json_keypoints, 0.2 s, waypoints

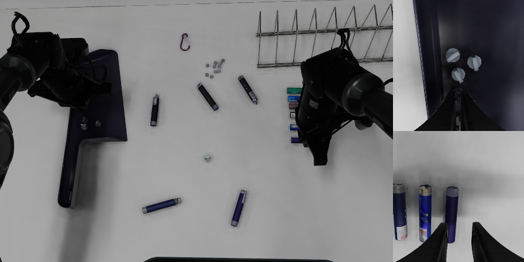R 359 -156 46, -1 -2 -100, -100 -5 1, 22. L 440 296 27, 9 -1 -100, -1 -100 1, 5. Camera 0 -18 863, 41 8 -91, 3 -100 -8
{"right": {"points": [360.2, -153.9, 165.6, 380.2, -155.3, 45.5, 338.4, -157.6, 45.8]}, "left": {"points": [430.1, 296.9, 146.7, 440.3, 283.5, 27.2, 440.4, 308.7, 27.0]}}

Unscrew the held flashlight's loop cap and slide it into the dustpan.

{"right": {"points": [312.4, -108.4, 181.9, 332.5, -101.7, 61.5, 290.7, -122.6, 62.5]}, "left": {"points": [429.0, 297.7, 146.7, 438.2, 280.6, 27.2, 438.6, 313.2, 27.0]}}
